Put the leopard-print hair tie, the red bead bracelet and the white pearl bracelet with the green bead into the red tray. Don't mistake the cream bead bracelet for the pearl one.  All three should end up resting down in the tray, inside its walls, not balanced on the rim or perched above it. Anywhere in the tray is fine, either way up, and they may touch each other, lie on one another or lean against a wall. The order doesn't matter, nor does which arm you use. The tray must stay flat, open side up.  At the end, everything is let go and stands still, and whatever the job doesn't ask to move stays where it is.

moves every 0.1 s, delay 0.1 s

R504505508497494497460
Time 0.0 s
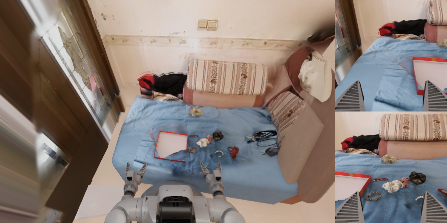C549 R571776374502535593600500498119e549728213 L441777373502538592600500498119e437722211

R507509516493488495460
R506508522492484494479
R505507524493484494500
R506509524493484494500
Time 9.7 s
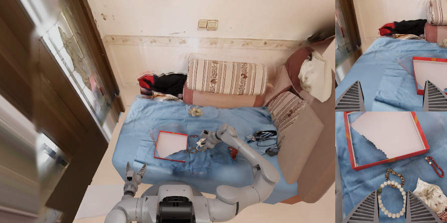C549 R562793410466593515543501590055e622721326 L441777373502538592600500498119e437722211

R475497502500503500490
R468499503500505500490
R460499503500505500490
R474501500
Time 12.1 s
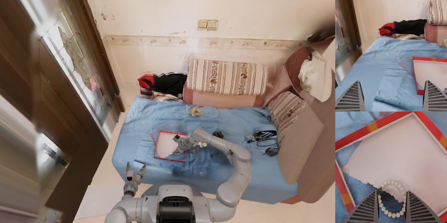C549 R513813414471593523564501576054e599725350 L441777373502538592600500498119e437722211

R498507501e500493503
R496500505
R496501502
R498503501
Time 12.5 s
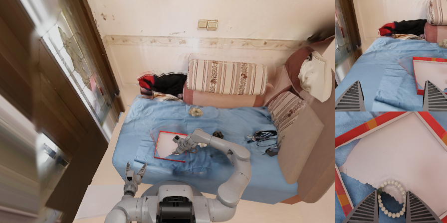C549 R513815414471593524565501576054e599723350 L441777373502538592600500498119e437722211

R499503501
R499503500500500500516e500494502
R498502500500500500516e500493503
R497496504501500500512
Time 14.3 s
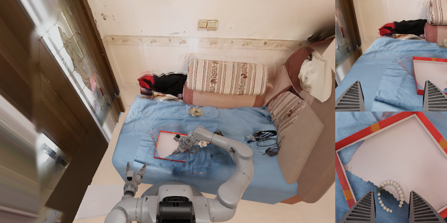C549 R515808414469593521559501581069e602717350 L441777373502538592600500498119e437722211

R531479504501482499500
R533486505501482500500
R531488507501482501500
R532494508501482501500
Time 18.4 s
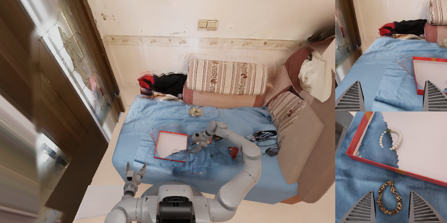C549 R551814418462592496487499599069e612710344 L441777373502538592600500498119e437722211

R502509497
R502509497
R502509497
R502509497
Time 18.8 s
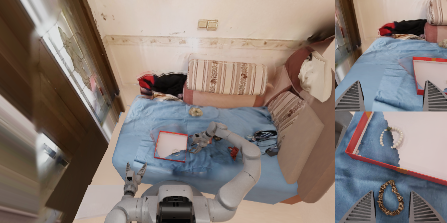C549 R551816417462592496487499599069e612711344 L441777373502538592600500498119e437722211

R502508498
R502508498e497498504
R502507498e497498504
R499501503
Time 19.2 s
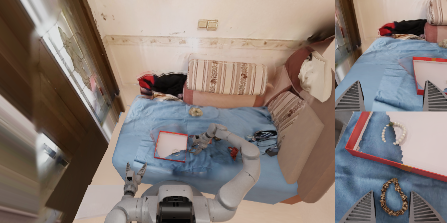C549 R552819416462593495487500599069e611711344 L441777373502538592600500498119e437722211

R499502502
R499504501
R499505499
R499505499
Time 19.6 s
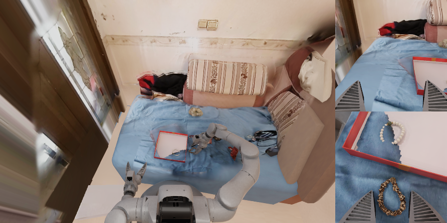C549 R552819417463593495487500599069e611711345 L441777373502538592600500498119e437722211

R500505499
R500500500
hold
R500500500
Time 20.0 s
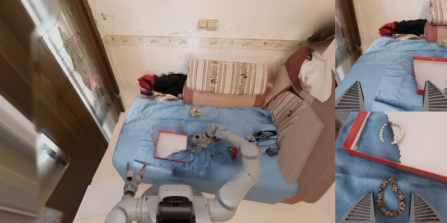C549 R552819417462593495487500599070e611711345 L441777373502538592600500498119e437722211

hold
R500499499
R501498499
R501498500500500500467
R502500500500500500467
R501500499500500500486
R501500499500500500492
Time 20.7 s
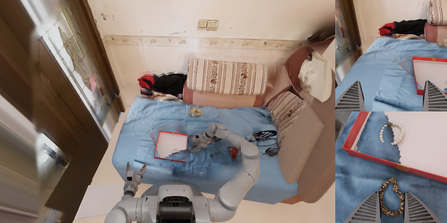C549 R552819417462592496487499599046e611711345 L441777373502538592600500498119e437722211

R501500500500500500493
R501500501500500500493
hold
hold
R500497499
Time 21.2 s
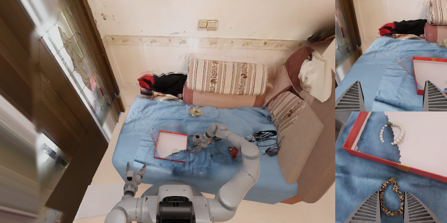C549 R552819417462592496487499599046e611711345 L441777373502538592600500498119e437722211

R500493499
R501481500500500499460
R501471501
R501465502
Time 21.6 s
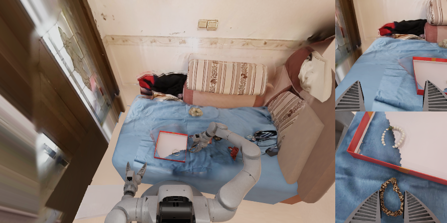C549 R552814416462592495486500599045e612709344 L441777373502538592600500498119e437722211

R501464502
R502477502
R502491501
hold
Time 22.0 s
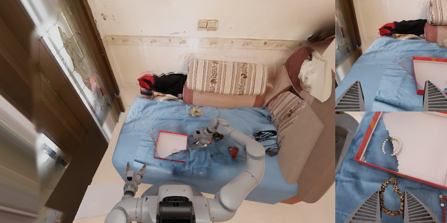C549 R552803417462593496486499599045e614704344 L441777373502538592600500498119e437722211

hold
hold
hold
hold
hold
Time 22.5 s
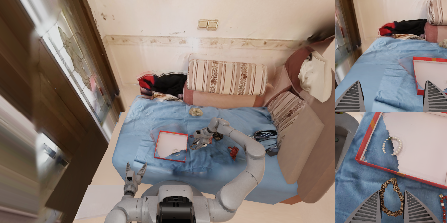C549 R552803417463593496487499599045e614704344 L441777373502538592600500498119e437722211

hold
R490496501
R479493502500501500490
R468492504500507500490
R464493505500512500490
R472495504500510500490
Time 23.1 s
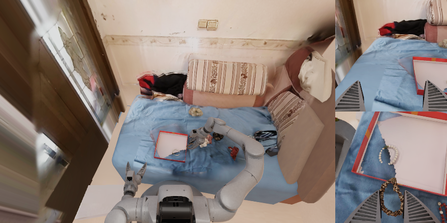C549 R543801418462592498494500600045e612702346 L441777373502538592600500498119e437722211

R472497504500510500490
R466498505500513500490
R470500502500511499490
R472503500500511499490
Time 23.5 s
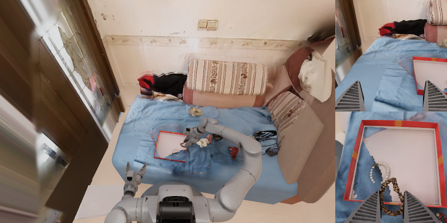C549 R531799420462592504511500599045e608702349 L441777373502538592600500498119e437722211

R466502502500513499490
R471504500499510499490e482514511
R471506499499510499490e480519511
R468511498498513500490
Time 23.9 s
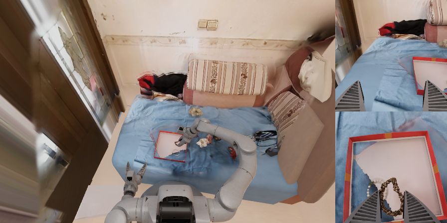C549 R518797422463592512528499596045e602704354 L441777373502538592600500498119e437722211

R472510497499511499490
R472513498499511499490
R468515500499512499490
R472516498499510499490
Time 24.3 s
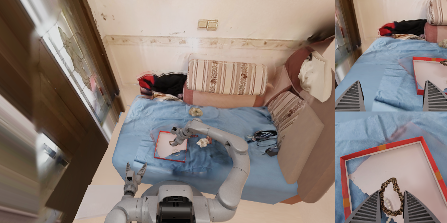C549 R506799423466592518545500589045e593711358 L441777373502538592600500498119e437722211

R473520498499511499490
R474523499499512500490e475514504
R477524497499510500490e480509503
R482516504501507500490
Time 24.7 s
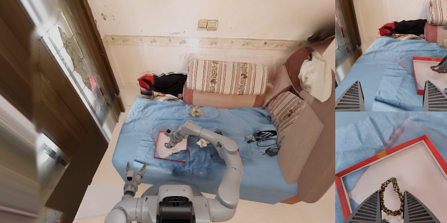C549 R496807423469593521559501581045e582719360 L441777373502538592600500498119e437722211

R486515503500505500490
R489516499499503500490
R491514500500503500490
R494510499e497499501
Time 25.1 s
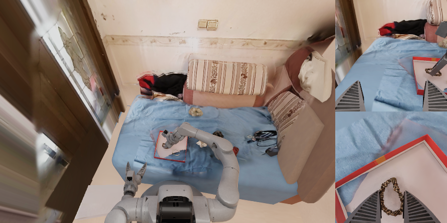C549 R491811424471593524564500577045e577721360 L441777373502538592600500498119e437722211

R496509499e499496501
R496503504
R495504503
R497507501
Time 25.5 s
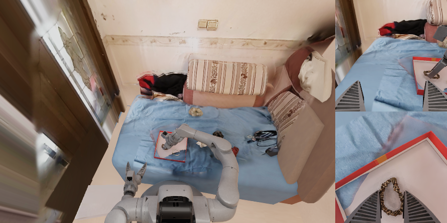C549 R490814424471593524565501576045e577721360 L441777373502538592600500498119e437722211

R498507501
R498507500
R499506501
R500505501500500500516
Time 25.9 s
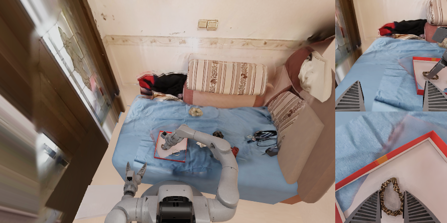C549 R489816424471593524565501576045e576722360 L441777373502538592600500498119e437722211

R500504501500500500516
R499503501500500500515
R499503501
R500503501
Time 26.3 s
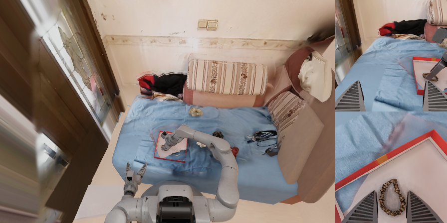C549 R489816424471593523565501576059e576722360 L441777373502538592600500498119e437722211

R500503501
R500502501
R500502500e501497501
R500502500
R499499502
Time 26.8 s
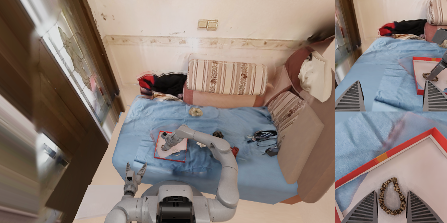C549 R489817424471593523565501576059e576722360 L441777373502538592600500498119e437722211

hold
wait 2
R503489503
R507478504
R519467510501498500500
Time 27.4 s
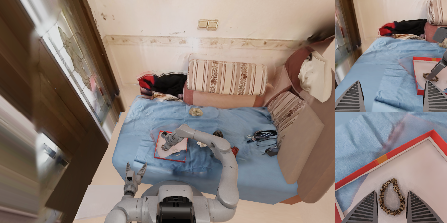C549 R489815424471593523565501576059e577720361 L441777373502538592600500498119e437722211

R529462515501495499500
R534468519501495499500
R534478519501495499500
R535485517501495499500
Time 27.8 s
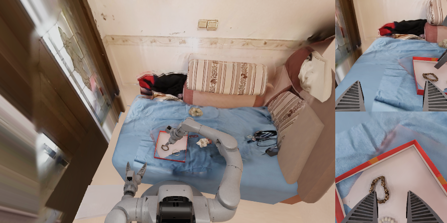C549 R499803429469593522560501580059e583711362 L441777373502538592600500498119e437722211

R522490511
R521492512501498500500
R528495515501496500500e514485497
R534493519501495500500e515484496
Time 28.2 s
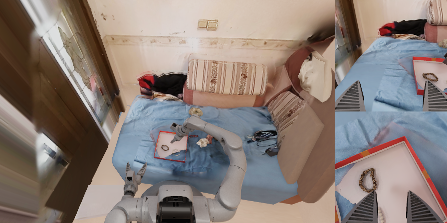C549 R510800432469593519555501584059e588707361 L441777373502538592600500498119e437722211

R521490517502497500500
R522494515501498500500
R529499516500496500500
R535498520501496500500
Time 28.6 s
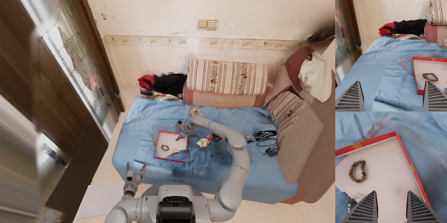C549 R520798438467593518550501587059e593703360 L441777373502538592600500498119e437722211

R521497514
R522499513501497500500
R529503515501495500500
R535503519501496500500
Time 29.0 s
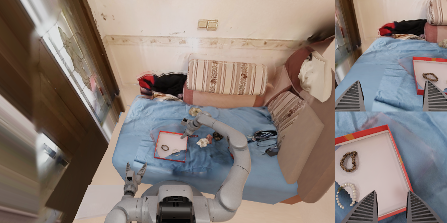C549 R531798443466593516545501589059e595702358 L441777373502538592600500498119e437722211

R522501513
R520505512501497499500
R525511513500495499500
R529514514500495500500e490520502
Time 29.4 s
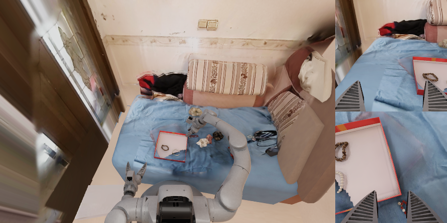C549 R542799449466593516541500591059e595703358 L441777373502538592600500498119e437722211

R518511509500497500500e492517501
R512517504499497500500
R510518505500497500500
R510518504500497499500
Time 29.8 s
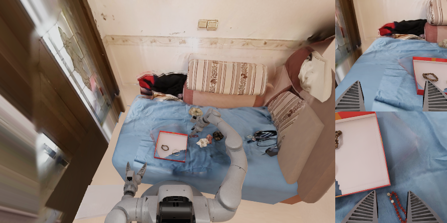C549 R550803453465592514537500593059e591709359 L441777373502538592600500498119e437722211

R509516502
R506513502500498499500
R503512500
R501511499
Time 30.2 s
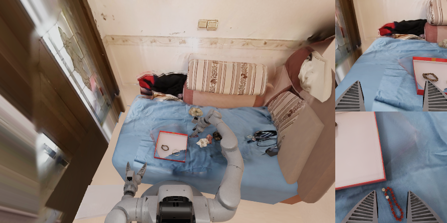C549 R553808454465593513534500594059e587713360 L441777373502538592600500498119e437722211

R501510499
R501509499
R500509499500499500500
R500509499
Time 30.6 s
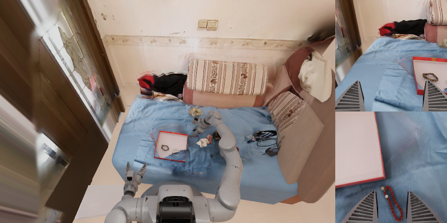C549 R553811454465593513534499594059e585715360 L441777373502538592600500498119e437722211

R500507499
R499504499
R499503500
R499502500
